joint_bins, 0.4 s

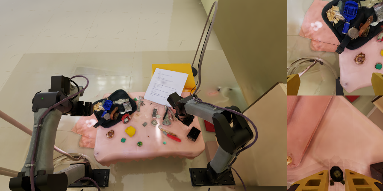R joints 28 102 62 -49 22 75, 298 -221 37, 19 -32 -93, -74 -66 8, 14. L joints 4 70 80 -77 2 6, 255 320 248, 39 -2 -92, -4 -100 0, 79. Camera -114 20 894, 57 1 -82, -1 -100 -1

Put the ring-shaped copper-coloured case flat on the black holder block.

161 143 151 112 129 149 22 99 116 86 149 118 106 205
